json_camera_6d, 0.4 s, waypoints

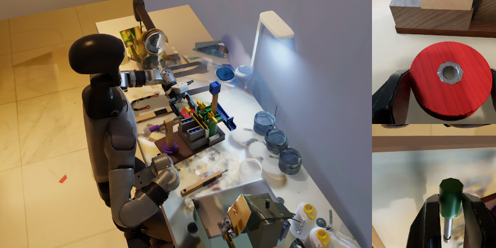R -77 167 1172, -6 32 95, -42 -87 27, 17. L 7 -39 1396, 49 86 -10, -82 43 -37, 55. Camera 1028, 0 -67 -75
{"right": {"position": [-0.077, 0.167, 1.172], "rotation": [-0.906, 0.383, -0.182, -0.421, -0.867, 0.266], "gripper": 0.017}, "left": {"position": [0.007, -0.039, 1.396], "rotation": [0.281, -0.266, -0.922, -0.823, 0.428, -0.374], "gripper": 0.055}}

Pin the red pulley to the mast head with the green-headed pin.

{"right": {"position": [-0.061, 0.101, 1.095], "rotation": [-0.833, 0.538, -0.128, -0.533, -0.843, -0.071], "gripper": 0.000}, "left": {"position": [-0.001, -0.097, 1.339], "rotation": [0.299, -0.463, -0.834, -0.807, 0.344, -0.480], "gripper": 0.014}}
